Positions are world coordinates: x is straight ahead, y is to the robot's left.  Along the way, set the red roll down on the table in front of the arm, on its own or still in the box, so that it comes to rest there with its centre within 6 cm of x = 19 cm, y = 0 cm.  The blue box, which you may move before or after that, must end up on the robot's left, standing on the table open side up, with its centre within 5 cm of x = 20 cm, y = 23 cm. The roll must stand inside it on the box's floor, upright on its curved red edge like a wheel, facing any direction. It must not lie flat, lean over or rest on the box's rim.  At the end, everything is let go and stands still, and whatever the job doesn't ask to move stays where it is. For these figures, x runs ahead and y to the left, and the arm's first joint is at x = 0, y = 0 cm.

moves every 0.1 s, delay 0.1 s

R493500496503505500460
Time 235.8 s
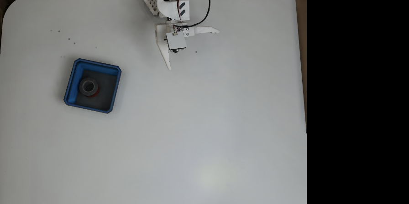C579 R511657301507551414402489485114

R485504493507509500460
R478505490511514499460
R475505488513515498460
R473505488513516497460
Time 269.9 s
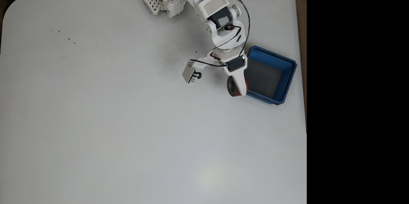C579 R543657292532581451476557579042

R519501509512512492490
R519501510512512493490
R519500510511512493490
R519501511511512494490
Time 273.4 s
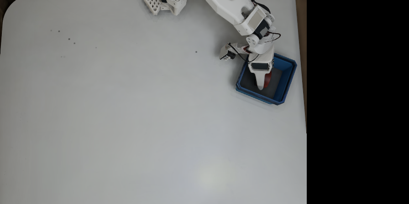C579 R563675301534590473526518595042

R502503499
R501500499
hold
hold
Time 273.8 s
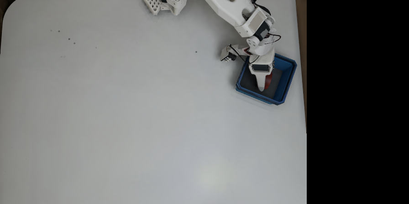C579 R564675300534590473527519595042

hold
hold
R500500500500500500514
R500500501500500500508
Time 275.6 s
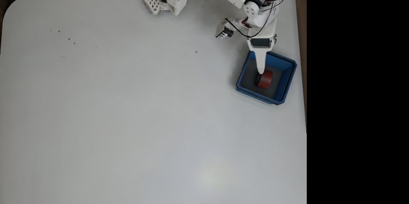C579 R557653306535590473527518594050

hold
hold
hold
hold
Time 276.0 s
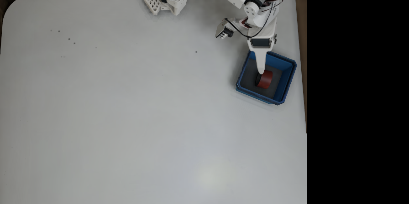C579 R557653306535590472527518594050

hold
hold
hold
hold
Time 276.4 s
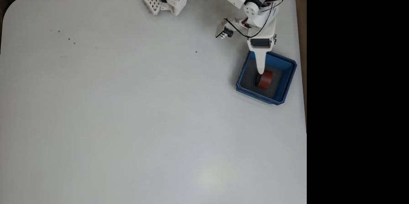C579 R557653306535590473527518594050

hold
hold
hold
hold
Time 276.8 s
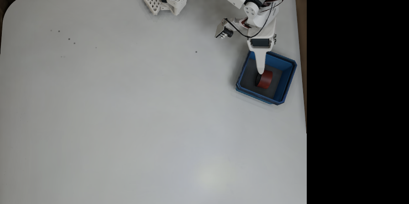C579 R557654306535590473527518594050

hold
hold
hold
hold
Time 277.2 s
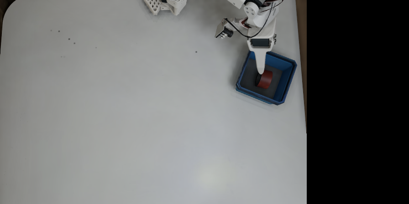C579 R557654306535590473527518594050

done
